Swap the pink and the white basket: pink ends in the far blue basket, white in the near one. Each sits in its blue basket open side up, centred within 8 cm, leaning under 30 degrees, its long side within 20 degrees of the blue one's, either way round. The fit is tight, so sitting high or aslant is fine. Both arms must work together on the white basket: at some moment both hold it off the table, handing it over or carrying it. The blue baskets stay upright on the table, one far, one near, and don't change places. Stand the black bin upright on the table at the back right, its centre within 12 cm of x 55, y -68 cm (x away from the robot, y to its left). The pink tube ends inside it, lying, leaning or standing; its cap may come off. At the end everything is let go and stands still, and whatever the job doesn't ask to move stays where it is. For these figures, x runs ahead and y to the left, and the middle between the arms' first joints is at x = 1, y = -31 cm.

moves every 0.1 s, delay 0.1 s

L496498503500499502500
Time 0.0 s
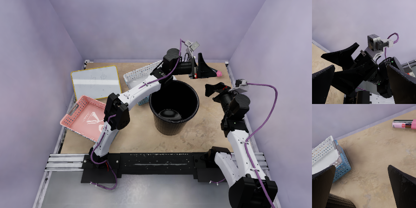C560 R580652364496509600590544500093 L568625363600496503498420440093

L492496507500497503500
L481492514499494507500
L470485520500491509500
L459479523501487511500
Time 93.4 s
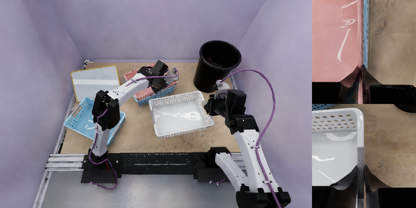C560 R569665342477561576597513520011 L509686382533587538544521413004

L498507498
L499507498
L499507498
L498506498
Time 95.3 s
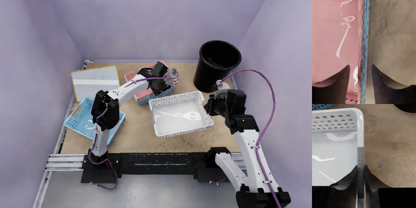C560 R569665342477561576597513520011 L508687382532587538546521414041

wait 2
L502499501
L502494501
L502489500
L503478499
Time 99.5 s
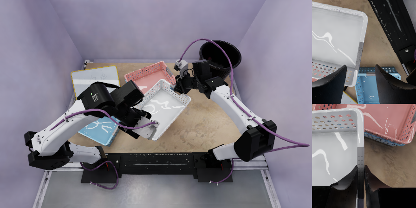C560 R529660366437560548566510574011 L486644305544589489448515416051

R488501494498490500490 L505507490497505498500
R488502494497490500490 L507507491497505498500
R490503492497491500490 L507505492498505497500
R493503490497493500490 L507502493498505496500
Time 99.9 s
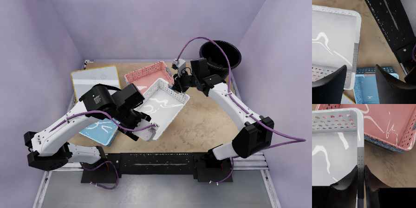C560 R526659368435560546563509577011 L485647304542590487447513416051

R495503488497494500490 L507500493498504496500
R496503488497494500490 L507499493498504496500
R497503489497494500490 L507499494498504497500
R497503489497494500490 L507500494498504497500
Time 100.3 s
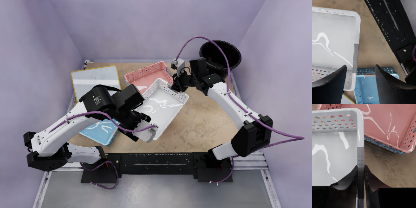C560 R525660368434560545561509578011 L485647304543589487446513417051

R498502490497495500490 L506500495498503497500
R498501493498497500490 L505501496499502498500
R499500496 L503500498
hold
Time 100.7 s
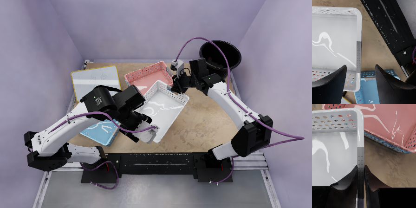C560 R525660366432561541558511580011 L487647302544588484444513418051

hold
hold
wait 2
L500506502
L500512504
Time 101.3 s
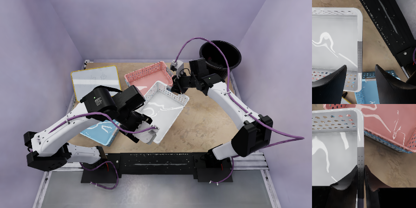C560 R525660365432561540558511581011 L487647302545588484444514418051

L502523506500500500500
L503527508
L505526509500501498500
L506516509501500497500
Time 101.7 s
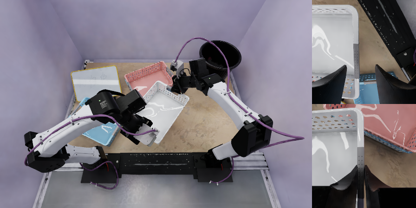C560 R525660365432561540558511581011 L487655302542589482443511419051

L506512509501500496500
L506510507501500497500
L503512506
L503511505
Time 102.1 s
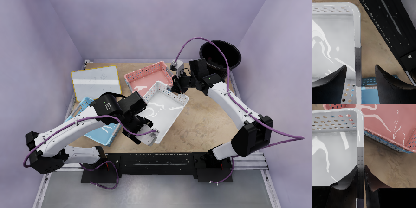C560 R525660365432561540558511581011 L488659303544588482442512419051

L502510505
L502508505501499498487
L502508505501499498487
L501508505501499499490
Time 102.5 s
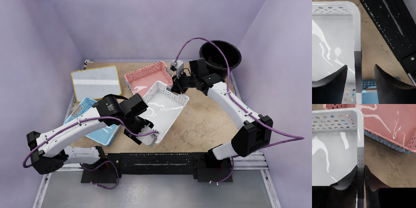C560 R525660365432561540558511581011 L488662304544588482442513419044

L501506505
L501503505500499499480
L500502504500499500480
L500501504500499500485
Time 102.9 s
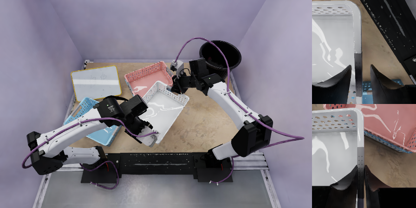C560 R525660365432561540558511581011 L489664304545588483442514420027

L499501503
L499501503
L499501503
L499501502
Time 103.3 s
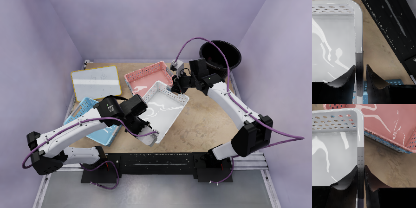C560 R525660365432561540558511581011 L489664305545588483443514419019

L500501501500500500491
L500501500499500500491
L500502499499500500493
L500501500
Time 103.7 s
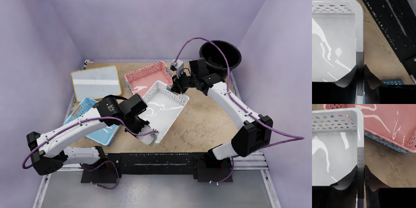C560 R525660365432561541558511581011 L489664305546587483443514419011

hold
hold
L501501500500500501489
L500501500500500501489
